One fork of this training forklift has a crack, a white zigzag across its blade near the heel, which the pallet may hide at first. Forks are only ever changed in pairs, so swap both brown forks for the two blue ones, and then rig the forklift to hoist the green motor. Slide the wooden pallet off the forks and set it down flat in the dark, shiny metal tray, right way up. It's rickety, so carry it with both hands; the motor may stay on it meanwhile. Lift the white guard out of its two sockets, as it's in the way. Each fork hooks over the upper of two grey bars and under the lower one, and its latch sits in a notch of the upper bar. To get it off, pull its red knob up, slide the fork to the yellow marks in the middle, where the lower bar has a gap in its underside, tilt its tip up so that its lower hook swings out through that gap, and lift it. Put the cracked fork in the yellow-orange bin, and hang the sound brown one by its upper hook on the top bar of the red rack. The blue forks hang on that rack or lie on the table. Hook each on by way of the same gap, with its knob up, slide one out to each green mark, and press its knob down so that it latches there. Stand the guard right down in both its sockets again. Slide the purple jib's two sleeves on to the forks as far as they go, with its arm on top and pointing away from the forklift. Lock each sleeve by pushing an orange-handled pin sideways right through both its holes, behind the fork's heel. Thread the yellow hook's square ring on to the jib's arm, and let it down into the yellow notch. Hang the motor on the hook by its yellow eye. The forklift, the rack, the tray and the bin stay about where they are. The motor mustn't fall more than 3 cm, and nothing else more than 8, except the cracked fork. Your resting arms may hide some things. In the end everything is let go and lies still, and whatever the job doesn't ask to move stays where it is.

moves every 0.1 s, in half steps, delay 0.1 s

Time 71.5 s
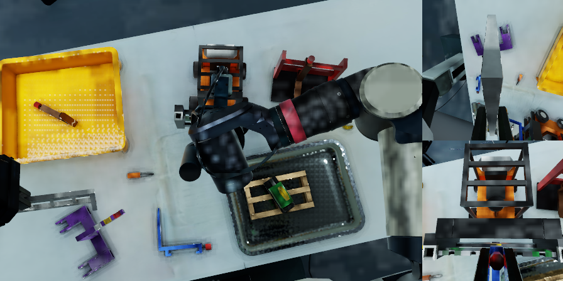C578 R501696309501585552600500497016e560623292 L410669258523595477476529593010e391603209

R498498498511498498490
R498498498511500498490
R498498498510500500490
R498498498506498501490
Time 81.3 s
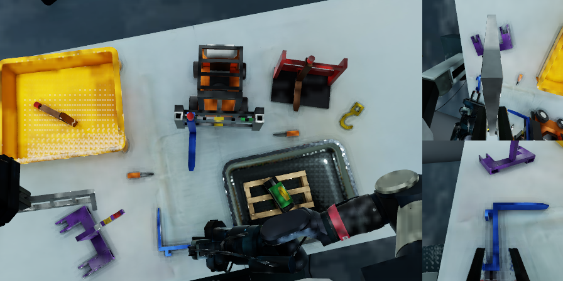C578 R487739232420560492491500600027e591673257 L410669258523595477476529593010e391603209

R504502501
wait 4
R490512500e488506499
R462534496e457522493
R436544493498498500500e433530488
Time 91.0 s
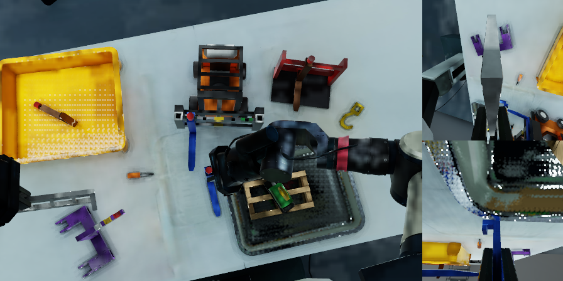C578 R495733277441580486525501403009e591659273 L410669258523595477476529593010e391603209

R504506499
R504506499
R504506499
R504506499
R504506499
R504506499
R504504499
R502500498
R502502498500500500522
R502502500500500500522
R502502500500500500515
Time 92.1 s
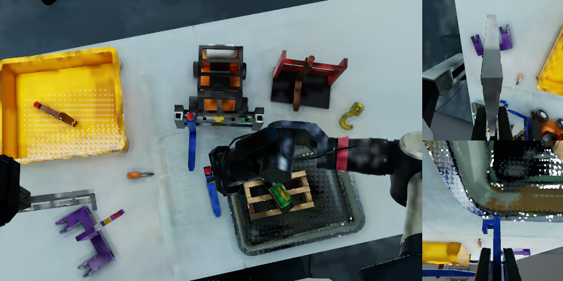C578 R495733277441579486525501403021e590659273 L410669258523595477476529593010e391603209

hold
hold
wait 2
R510490502
R518480504
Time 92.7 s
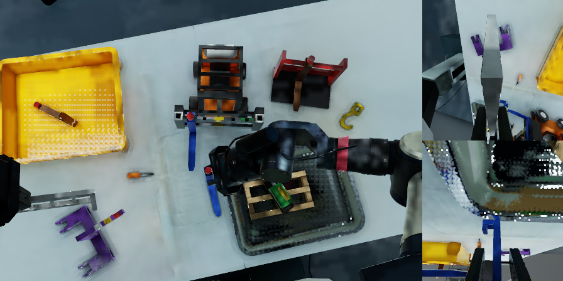C578 R495733277441579486525501403029e591659273 L410669258523595477476529593010e391603209

R525468505
R529460506
R522464501
R514472493
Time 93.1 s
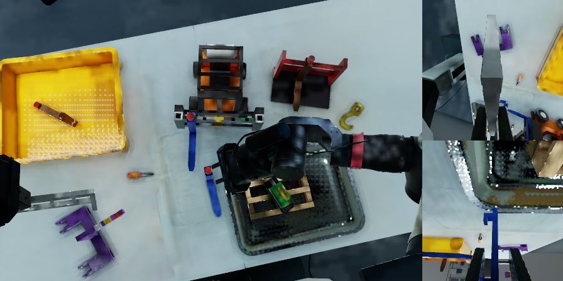C578 R500727278441579485525500403029e596654274 L410669258523595477476529593010e391603209

R511464470
R513454450
R507472467
R504492491
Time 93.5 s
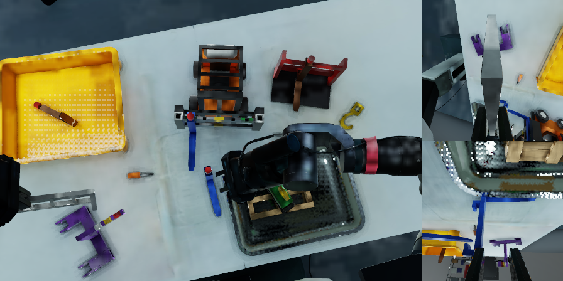C578 R503719271441579485525500403029e601651273 L410669258523595477476529593010e391603209

hold
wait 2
R497500495502496498500e493500505
R487500483508484493500e476502515
R473498464514466491500e451502528
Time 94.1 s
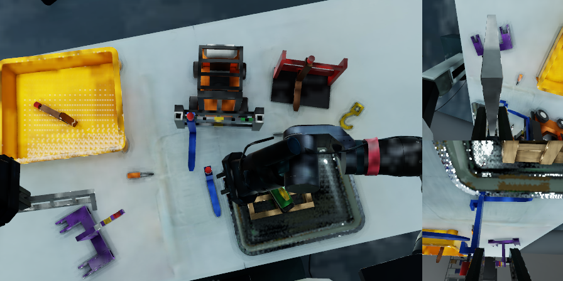C578 R503719270444582485529502404029e598651275 L410669258523595477476529593010e391603209

R465496452523450487500e430498540
R468496448532438482500e408490548
R473494455541430478500e393478549
R484494470552424474500e380466546
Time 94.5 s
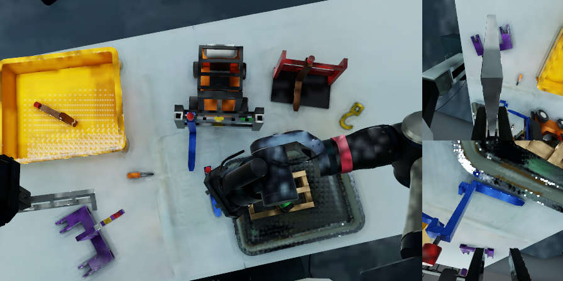C578 R498719261460590484562513423029e585649281 L410669258523595477476529593010e391603209

R490488492561422472500e373454538
R495482513565424471500e372444526
R497472534569428472500e376436515
R498462549571436474500e387434502
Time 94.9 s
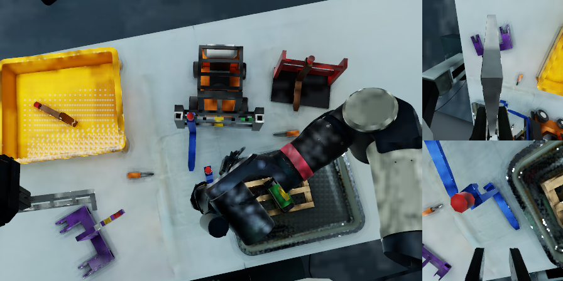C578 R497716263485597518597518483029e557638288 L410669258523595477476529593010e391603209

R493456552566446477500e402438491
R490454547558456480500e419446487
R490460539544466485500e440458485
R493474523526480493500e467474491
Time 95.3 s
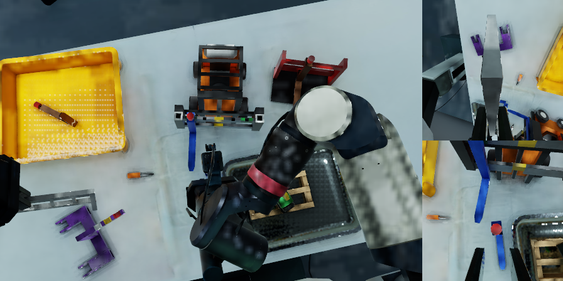C578 R496708272488586550598504517029e541629287 L410669258523595477476529593010e391603209

R496490507511492498500e487490495
hold
hold
hold
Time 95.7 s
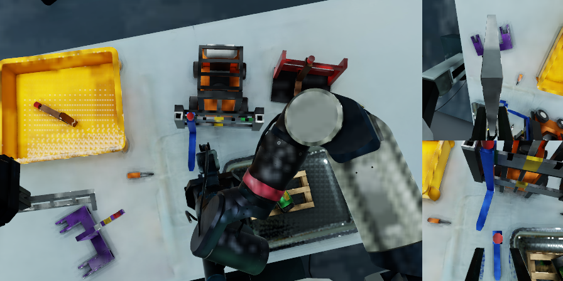C578 R496706274486582555597500524029e538627286 L410669258523595477476529593010e391603209

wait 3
R497518512e504508501
R493556533500498500500e512522501
R498566538498496498500e514528501
R504536519e510516502
R503508507
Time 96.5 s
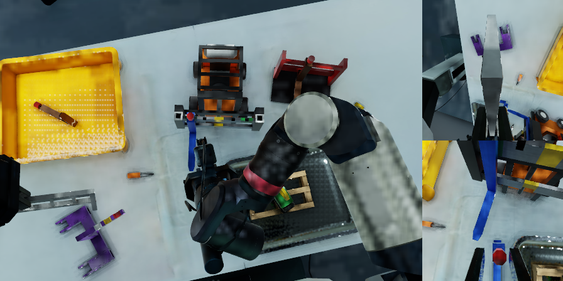C578 R494715279485582555597500526029e539629286 L410669258523595477476529593010e391603209

hold
hold
hold
R502500500500502500470
R502500500500502500470
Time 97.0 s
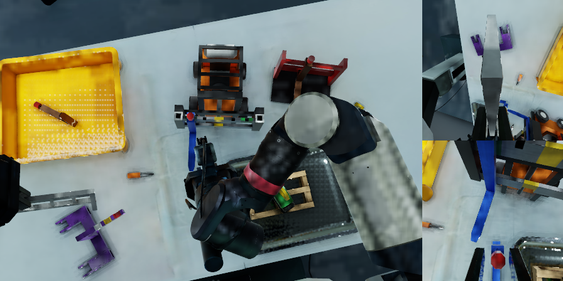C578 R494715280485582555597500526022e540630286 L410669258523595477476529593010e391603209

R500500500500500500485
R500500500500500500485
R500500500500500500485
R500488500
R500476500
R500448502e520484510
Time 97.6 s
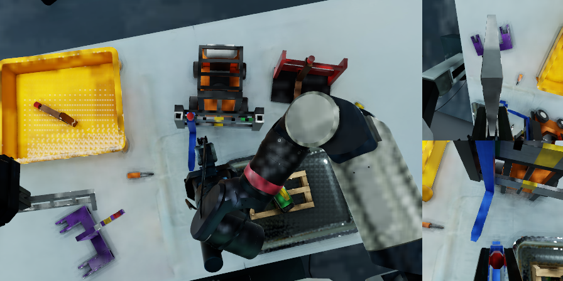C578 R495713280486582555597500525016e541629287 L410669258523595477476529593010e391603209

R500428502e522472513
R500456500
R498486502
hold
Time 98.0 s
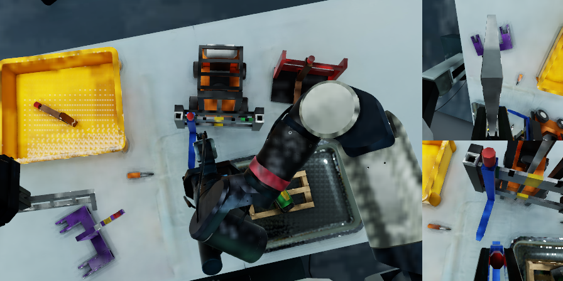C578 R494704280485582555597500525016e543625288 L410669258523595477476529593010e391603209

hold
R502494511498504500490e509498504
R503484542493514494490e532498511
R510472576483528492490e560498517
R518458596474536497490e578496519
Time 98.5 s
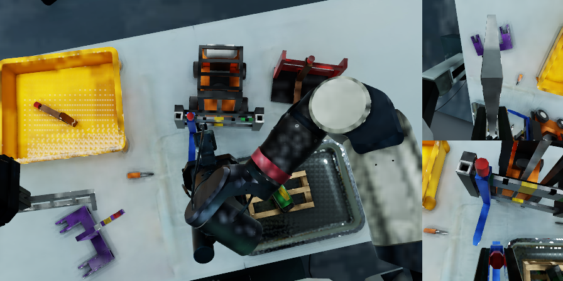C578 R495702285492585552598497519016e547625290 L410669258523595477476529593010e391603209

R526452600471534502490e585494516
R529454586472528504490e574496510
R521468554482518506490e548498504
R510488522493508505490e520498500
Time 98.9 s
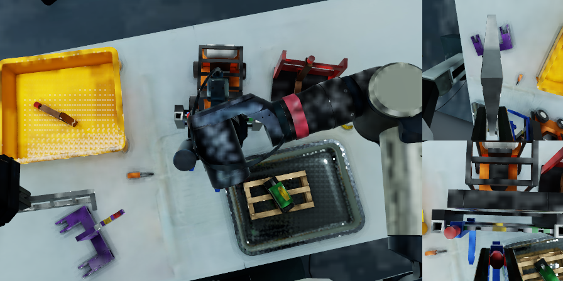C578 R500693303501593536600499500016e561624292 L410669258523595477476529593010e391603209

hold
hold
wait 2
R499502512e502500500
R500506537e506500499
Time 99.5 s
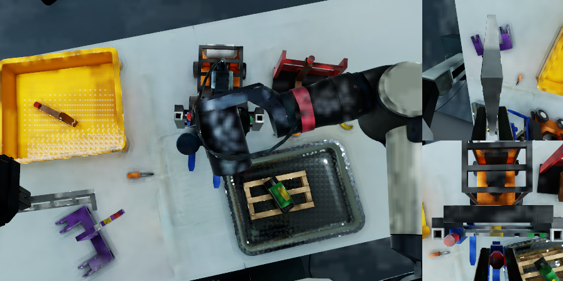C578 R501692305500594534600500498016e564624292 L410669258523595477476529593010e391603209

R503506542e508502500
R503502523e506500499
R499500504
hold
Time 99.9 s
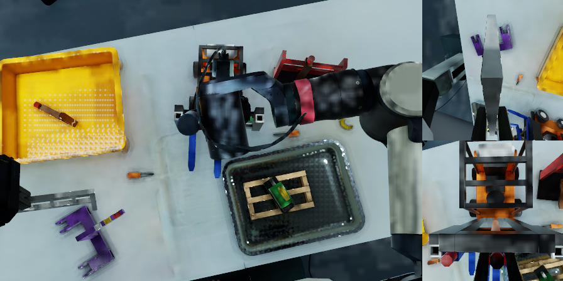C578 R501693311501594534600500497016e564624292 L410669258523595477476529593010e391603209

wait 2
R498502500
R498504500
R500506500
R500506500
R498504498502500500490
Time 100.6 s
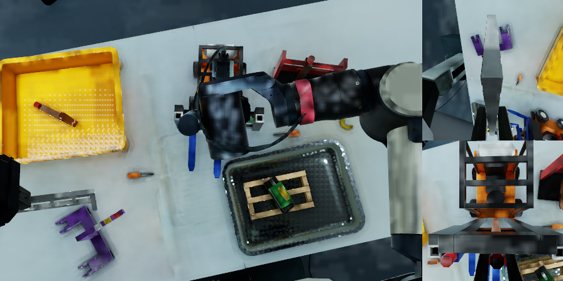C578 R501694311501594534600500497016e565624292 L410669258523595477476529593010e391603209

R498504498
R499506496502498500490
R499506496
R499506496502500500490
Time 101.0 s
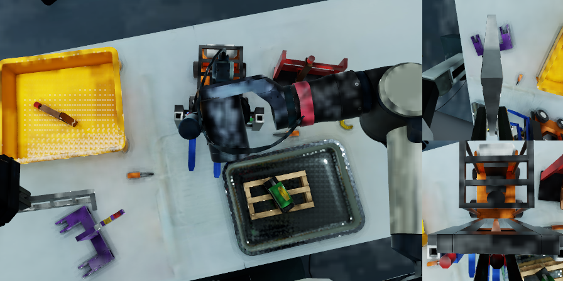C578 R501695311500594535600501498016e565625292 L410669258523595477476529593010e391603209

R498506498
R499504496
R499504496502498498490
R498506498
